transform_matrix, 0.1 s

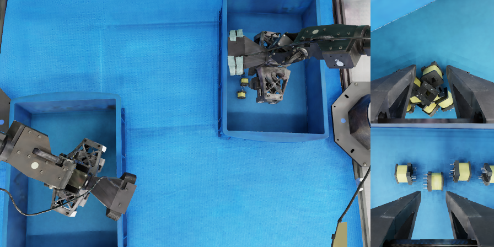R 106 -178 47, 0 26 -96, 100 -1 0, 24. L -126 195 29, 0 2 -100, -92 38 1, 30. Camera -163 9 802, 21 -4 -98, 0 -100 4
right matrix: 0.004 1.000 0.003 0.106 0.964 -0.005 0.264 -0.178 0.264 0.002 -0.964 0.047; gripper: 0.024
left matrix: -0.381 -0.925 0.001 -0.126 -0.925 0.381 0.021 0.195 -0.020 0.007 -1.000 0.029; gripper: 0.030

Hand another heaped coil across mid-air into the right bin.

right matrix: 0.003 1.000 0.009 0.108 0.960 -0.005 0.280 -0.174 0.280 0.008 -0.960 0.055
left matrix: -0.374 -0.928 -0.007 -0.125 -0.928 0.374 0.006 0.201 -0.003 0.009 -1.000 0.033
